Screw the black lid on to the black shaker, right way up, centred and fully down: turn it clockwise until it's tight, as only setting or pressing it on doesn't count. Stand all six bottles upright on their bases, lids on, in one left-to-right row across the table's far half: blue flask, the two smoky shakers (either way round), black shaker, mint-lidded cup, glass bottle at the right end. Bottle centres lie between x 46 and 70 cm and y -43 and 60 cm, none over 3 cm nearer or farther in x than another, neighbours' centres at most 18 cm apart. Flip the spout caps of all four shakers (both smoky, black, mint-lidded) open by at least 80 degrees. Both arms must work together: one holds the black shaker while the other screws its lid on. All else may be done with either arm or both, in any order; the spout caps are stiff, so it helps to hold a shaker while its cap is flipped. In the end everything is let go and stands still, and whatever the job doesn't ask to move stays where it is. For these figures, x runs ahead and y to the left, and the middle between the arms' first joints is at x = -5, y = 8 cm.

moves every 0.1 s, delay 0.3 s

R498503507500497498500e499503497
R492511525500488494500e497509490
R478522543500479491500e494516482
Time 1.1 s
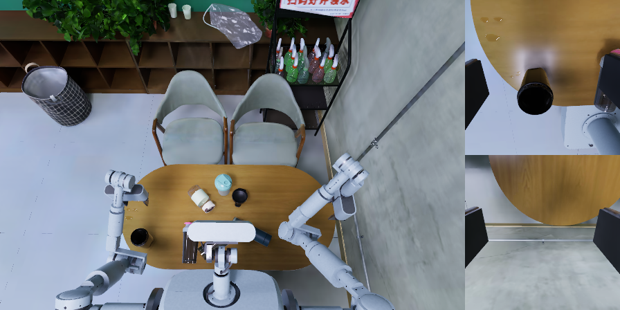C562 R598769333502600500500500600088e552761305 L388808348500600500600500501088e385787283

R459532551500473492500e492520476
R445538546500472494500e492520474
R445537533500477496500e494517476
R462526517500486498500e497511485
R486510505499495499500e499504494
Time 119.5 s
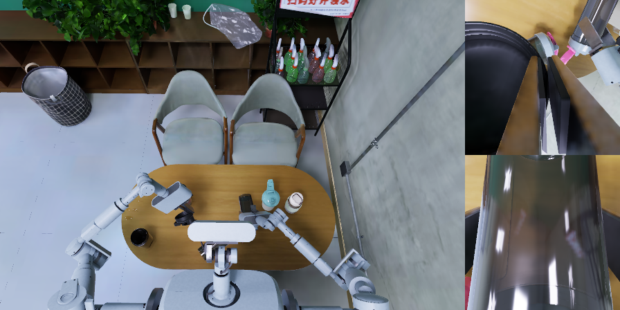C562 R520864353476588542597520515081e609791268 L452816341552584483580459543004e354768291

hold
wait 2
R497487506500505503490e498500501
R491459519499516512490e493501502
R487439528499522518490e490502502
R491450523500517514490e491501502
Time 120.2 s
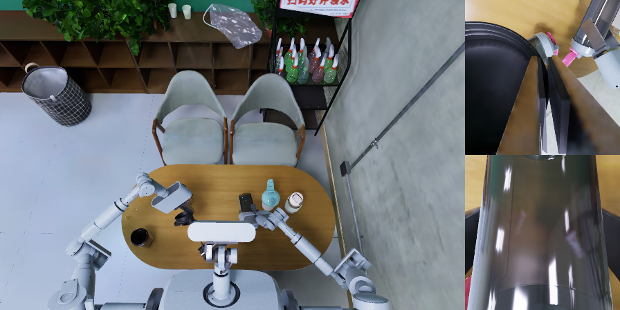C562 R520861354476588542597521511081e609791269 L452816341552584483580459543004e354768291

R497479509501506506490e497501500
R500496501
hold
hold
hold
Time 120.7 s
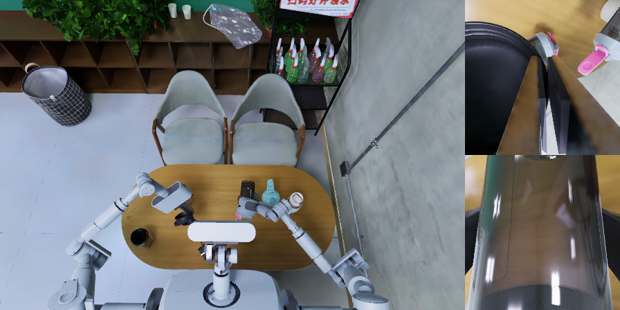C562 R517841364470582549591540489081e606791270 L452816341552584483580459543004e354768291

R495502501498502503490e495501501
R482507504492508511490e484503501
R466512507485516520490e470504501
R452513510479523528490e458505501
R440512511473528534490e450503500
R434509510468532538490e444500499
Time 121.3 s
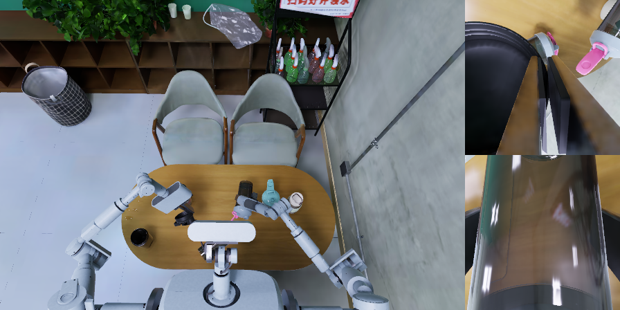C562 R509844365462582543581552472081e598792270 L452816341552584483580459543004e354768291

R433504510465535540490e443497498
R436502508463534538490e445494497
R442502504464531535490e449491497
R452501502468527529490e457491496
R464502499474520522490e467491498
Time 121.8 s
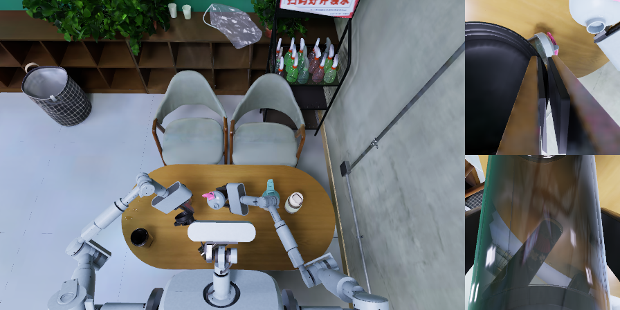C562 R475848372430564531501544410081e573792269 L452816341552584483580459543004e354768291

R478501499485511513490e481494499
R492500499495503504490e493497500
hold
hold
hold
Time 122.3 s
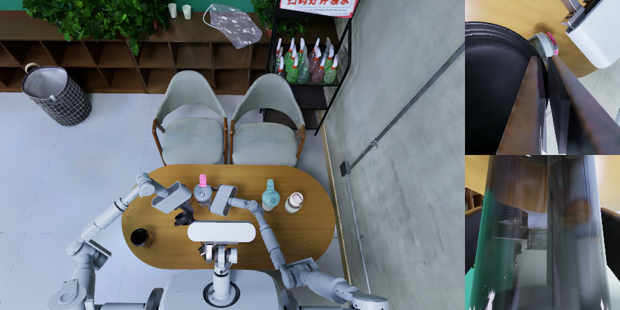C562 R459849372420551532463501407081e557788269 L452816341552584483580459543004e354768291

hold
R500506500500500500506
R501512500
R501514499
R500510500e508500505
R500506500e510501506
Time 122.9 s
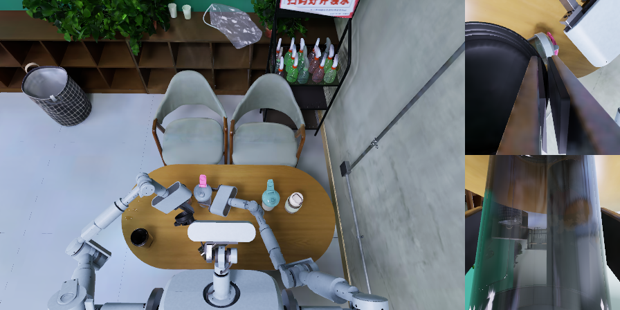C562 R459851372420550532463501407081e556788269 L452816341552584483580459543004e354768291

R501505500
R501503500500500500514
R500500500500500500507
hold
hold
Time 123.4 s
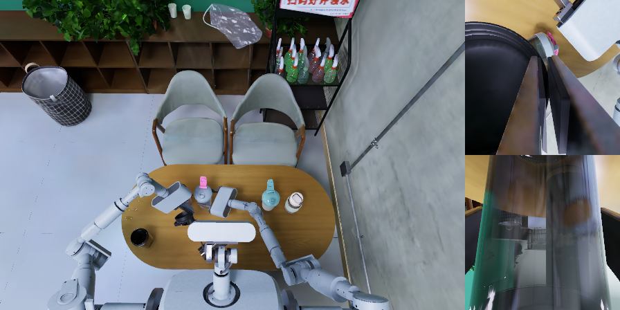C562 R459855371420550532463500407085e558788271 L452816341552584483580459543004e354768291

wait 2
R505500498
R511500496
R513501495
R514501494e520508493
R512501495e520507495
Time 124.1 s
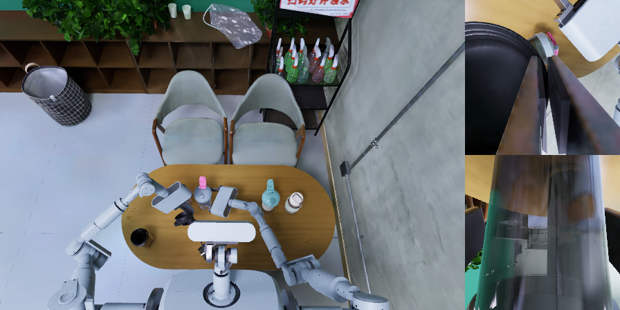C562 R461854372420550533463501407088e560789270 L452816341552584483580459543004e354768291

R510497496
R508491497
R507489497
R508489497
R506492497
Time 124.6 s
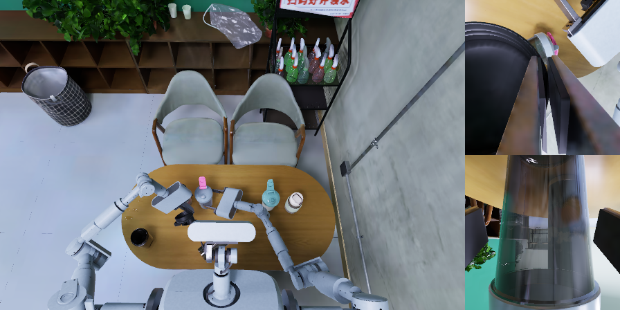C562 R467852370420550533462501407088e567792267 L452816341552584483580459543004e354768291

R506493497
R507490497e514504496
R508489497e515503497
R508490497
R506492498
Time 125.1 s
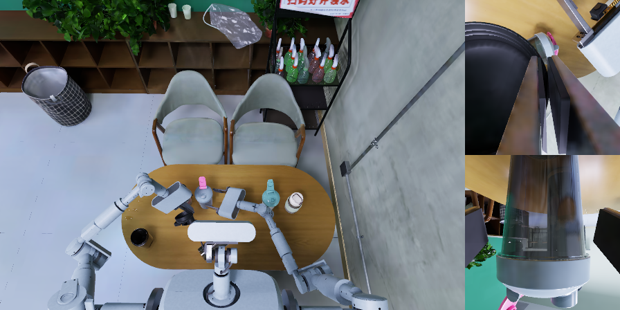C562 R470847368420550533462501407088e571794264 L452816341552584483580459543004e354768291

R503497498
hold
hold
hold
hold
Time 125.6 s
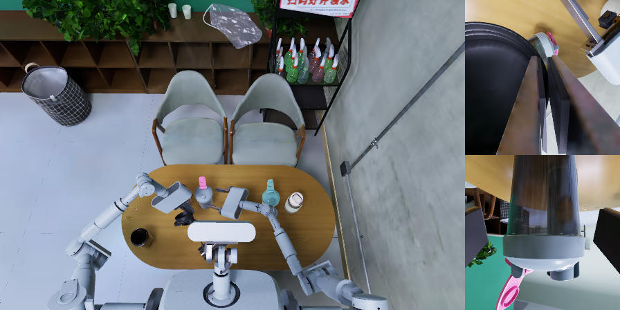C562 R473843367420550533462501407088e575795263 L452816341552584483580459543004e355769291

L507497502499498499497e504503500
L525489508497492494497e515511499
L546479513493485487497e529522494
L560470517488479481497e543531489
L566464520483475477497e553535484
L564462520477473474497e561535478
L557464520472473473497e566532472
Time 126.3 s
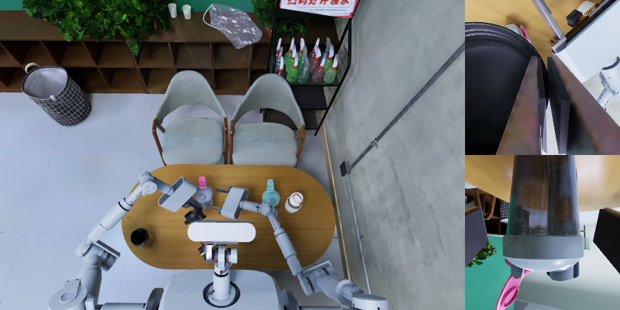C562 R473843367420550533462501407088e575795263 L470806347569571488560452564004e367776288

L547471519468475474497e566527468
L536479517468478475497e562520467
L527488514471482478497e554514468
L518496509476487484497e541508474
L510499504485493491497e524504484
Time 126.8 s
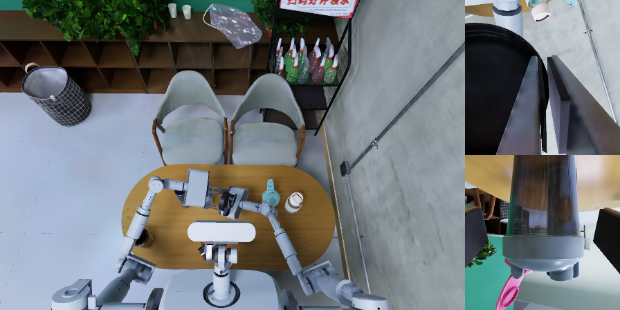C562 R473843367420550533462501407088e575795263 L497789359596528504500484599004e396791276

L504500500495497496497e509501493
hold
hold
hold
hold
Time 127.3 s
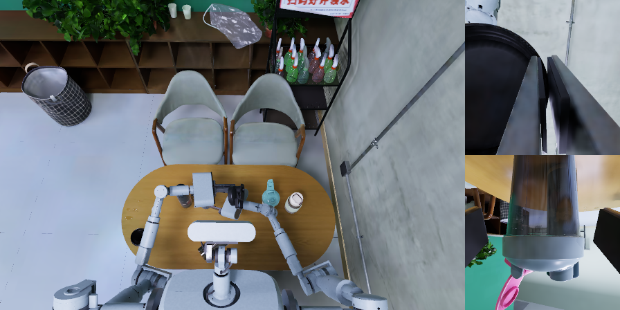C562 R473843367420550533462501407088e575795263 L502789361598515512486510599004e410794267

R501497502501500500500e500500499
R506490504505497500500e501500500
R512480507509494499500e503500502
R518472511512492498500e505500504
R523465513516489497500e506499506
R529460513520488496500e507499507
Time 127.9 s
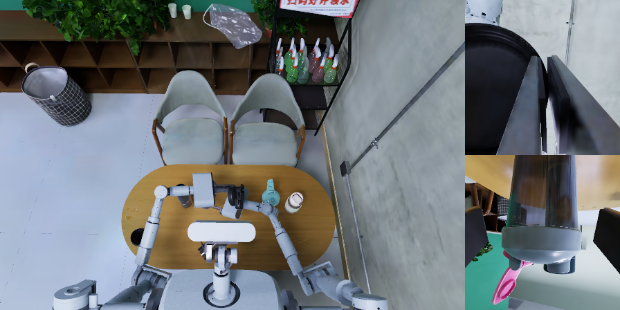C562 R475839368418548532467508406088e576795263 L502789361598515512486510599004e410794267

R533455512522487496500e509499506
R536455508523486495500e509499508
R539455506525486494500e509499507
R539457502525486493500e509499507
R538461499523487493500e509499507
